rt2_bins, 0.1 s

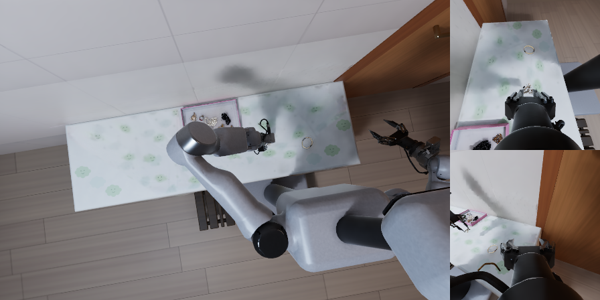R 288 -438 231, 71 33 -62, 40 -92 -3, 88. L 303 59 79, -3 -41 -91, -100 6 1, 29. Camera 212 297 1284, 8 -2 -100, -17 -99 0

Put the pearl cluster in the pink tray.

0 128 128 128 128 128 128 0 132 131 128 128 127 130 182
